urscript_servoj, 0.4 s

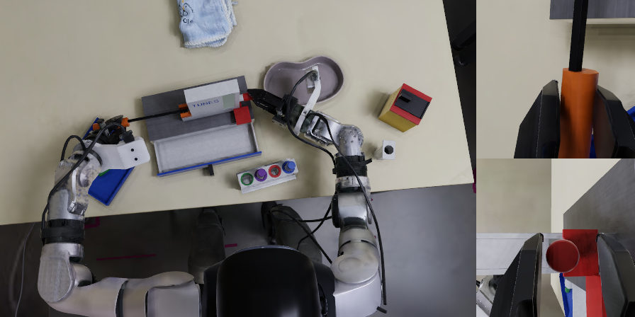R joints -43 -17 -2 40 90 59 9, 371 -17 79, 54 84 -11, 0 -13 -99, 28. L joints -15 78 -17 8 -1 -11 -33, 332 258 74, 70 -29 -66, -70 -9 -70, 18. Camera 114 31 921, 15 -1 -99, -7 -100 0
servoj([-0.7449, -0.2922, -0.0327, 0.6973, 1.5706, 1.0301, 0.1651]) # right
rq_move(167) # right
servoj([-0.2696, 1.3624, -0.2979, 0.1341, -0.0244, -0.1977, -0.5799]) # left
rq_move(198) # left

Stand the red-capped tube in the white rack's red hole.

servoj([-0.7720, -0.2703, -0.0138, 0.7177, 1.5500, 1.0143, 0.1851]) # right
rq_move(166) # right
servoj([-0.2634, 1.3698, -0.2918, 0.1345, -0.0374, -0.1957, -0.5860]) # left
rq_move(255) # left
